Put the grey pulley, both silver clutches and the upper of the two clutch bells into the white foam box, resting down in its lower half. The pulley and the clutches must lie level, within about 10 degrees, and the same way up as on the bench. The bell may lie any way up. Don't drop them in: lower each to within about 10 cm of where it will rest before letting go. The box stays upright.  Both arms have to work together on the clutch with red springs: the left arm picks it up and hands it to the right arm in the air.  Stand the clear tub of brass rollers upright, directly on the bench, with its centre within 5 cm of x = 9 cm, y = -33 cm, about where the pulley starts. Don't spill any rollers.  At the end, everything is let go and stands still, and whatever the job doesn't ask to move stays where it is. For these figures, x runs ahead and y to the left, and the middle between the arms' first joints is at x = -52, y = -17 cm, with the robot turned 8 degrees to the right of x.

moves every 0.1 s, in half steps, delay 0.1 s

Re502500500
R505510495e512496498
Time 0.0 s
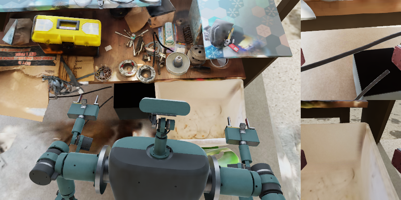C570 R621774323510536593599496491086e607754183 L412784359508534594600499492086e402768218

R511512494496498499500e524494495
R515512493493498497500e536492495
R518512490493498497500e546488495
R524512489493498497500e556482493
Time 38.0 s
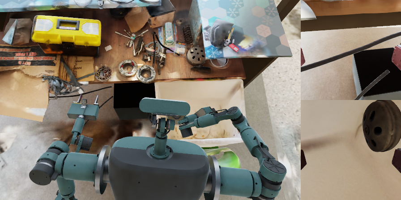C570 R597822347571558539452581465087e603734316 L412784359508534594600499492086e402768218

R475436507490458482500
R473444508490456482500
R475448507488456480500
R473452509488454480500
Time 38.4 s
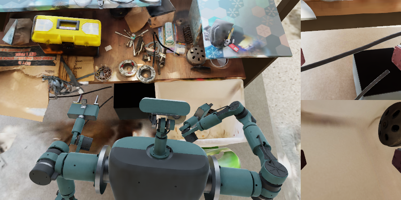C570 R593809348564553556480582446087e603725320 L412784359508534594600499492086e402768218

R471452510488452480500
R471452508488452480500
R471454508490454480500
R471454508491454477500
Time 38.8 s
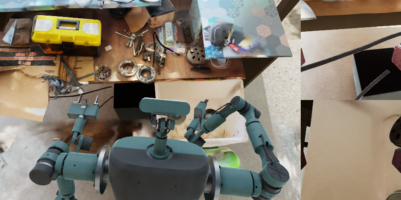C570 R587800349550550571510578438087e601716323 L412784359508534594600499492086e402768218

R469456508491452477500
R467456509491452477500
R467456507494454479500
R465458507496454478500
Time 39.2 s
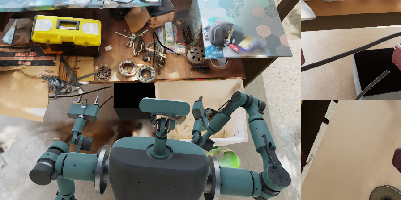C570 R579789351528548583549567445087e599702325 L412784359508534594600499492086e402768218

R463460508497452476500
R463460508498452478500
R461460508500452478500
R461460510502452477500
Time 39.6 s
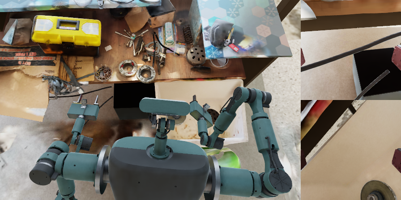C570 R571781353504547588577555467087e595688324 L412784359508534594600499492086e402768218

R458464506502452477500
R458464506503452477500
R456466507506452478500
R456468507506452478500
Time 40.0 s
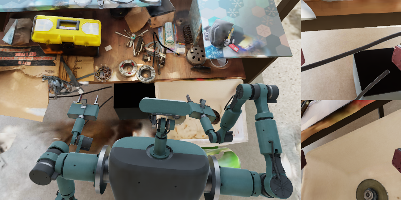C570 R561773354480546586592540500087e592674321 L412784359508534594600499492086e402768218

R456468507506452478500
R456466507508452478500
R453466508508452478500
R453470508506452478500
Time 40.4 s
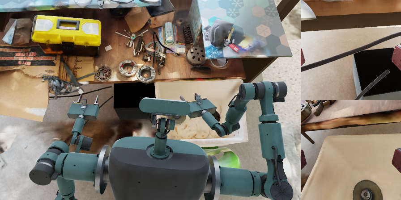C570 R551767355457548576590524536087e588660315 L412784359508534594600499492086e402768218

R449468512505454476500
R446470513503454477500
R440470516502456477500e497448466
R436472519502458477500
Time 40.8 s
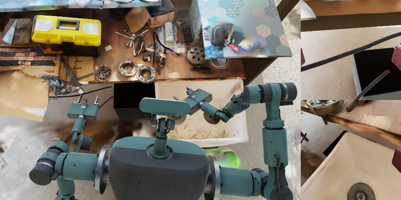C570 R541762357443555561577510563087e585649308 L412784359508534594600499492086e402768218

R425476523500462478491
R418478529498466478491
R412484540494476479491
R413492536492484481493
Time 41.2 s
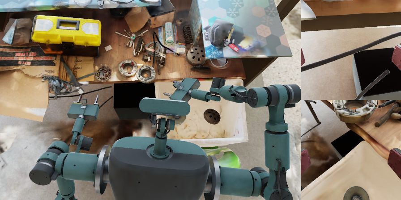C570 R524757362439566543559502581076e583643304 L412784359508534594600499492086e402768218

R444496526495490487500
R442494528495490487494
R421496534493490483494
R434498526495488487500
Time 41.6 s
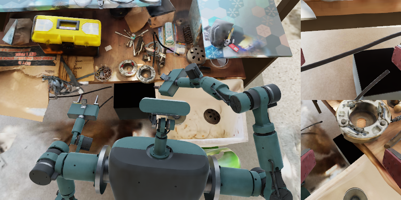C570 R506755371444576534552501585066e569647300 L412784359508534594600499492086e402768218

R456500513498492490500
R481502508
R494500499
hold
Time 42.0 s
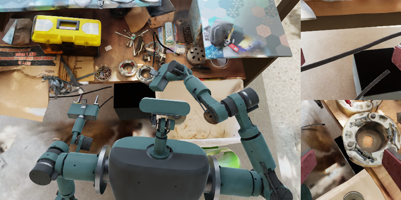C570 R500754373446578531549500587066e558653297 L412784359508534594600499492086e402768218

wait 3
R487512507498500500494
R472522514498498500494
R459538519500498500492
R447548521500500500494
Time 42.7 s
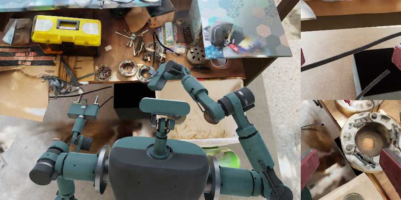C570 R497758375446578530549500587058e556657299 L412784359508534594600499492086e402768218

R462548516
R477546509
R487538505
R495534503
